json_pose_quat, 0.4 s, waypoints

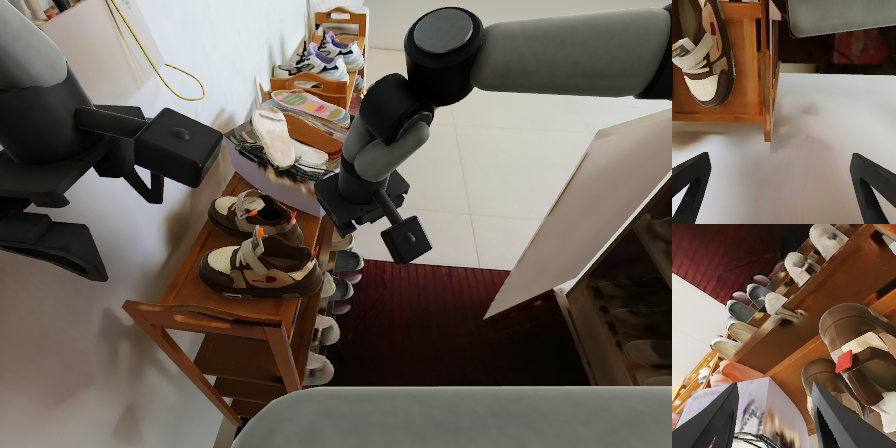R 397 40 125, 22 5 -97, -52 85 -8, 47. L 265 253 259, 1 0 -100, -99 13 -1, 89. Base. Camera 65 62 471, 69 2 -72, 0 -100 -2
{"right": {"position": [0.397, 0.040, 0.125], "rotation": [0.115, -0.272, 0.955, -0.008], "gripper": 0.047}, "left": {"position": [0.265, 0.253, 0.259], "rotation": [0.002, -0.661, 0.750, -0.005], "gripper": 0.089}, "base": [0.000, 0.000, 0.000]}

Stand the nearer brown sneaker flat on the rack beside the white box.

{"right": {"position": [0.407, 0.094, 0.124], "rotation": [0.122, -0.469, 0.875, -0.007], "gripper": 0.043}, "left": {"position": [0.264, 0.253, 0.259], "rotation": [0.001, -0.661, 0.750, -0.005]}}
